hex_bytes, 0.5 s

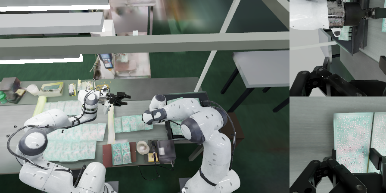R 33 1226 596, -22 98 -3, -97 -22 -11, 63. L -112 1010 658, 93 34 9, -34 94 -3, 88. Camera 1250, 0 82 57, 100 0 0

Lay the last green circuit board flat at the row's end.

81A83F42B9857FD80000080080080080080080000C
